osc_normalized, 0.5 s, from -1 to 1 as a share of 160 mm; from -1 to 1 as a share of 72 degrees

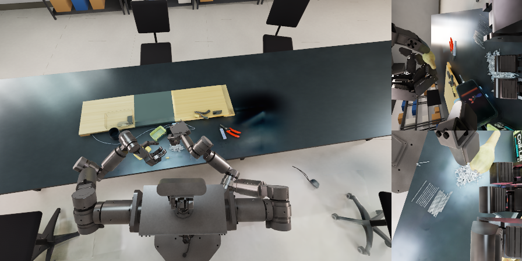R 462 49 173, -19 -4 -98, -98 9 18, 14, tips -59 -74 130, -64 -104 127, -32 -96 100, -5 -90 64. L 432 174 121, 75 -65 6, -24 -36 -90, 38, tips -58 86 126, -62 129 122, -40 155 128, -11 105 33. Camera -94 -28 1317, 47 -3 -88, -2 -100 2

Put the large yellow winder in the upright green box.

[0.000, 0.000, 0.000, 0.000, 0.000, 0.000, 0.83, 0.000, 0.000, 0.000, 0.000, 0.000, 0.000, 0.000, 0.000, 0.000, 0.000, 0.000, 0.000, 0.117, -0.259, 0.160, 0.189, -0.269, -0.175, 0.41, 0.000, 0.000, 0.000, -0.002, 0.006, 0.003, 0.000, 0.000, 0.000, 0.000, 0.000, 0.000]
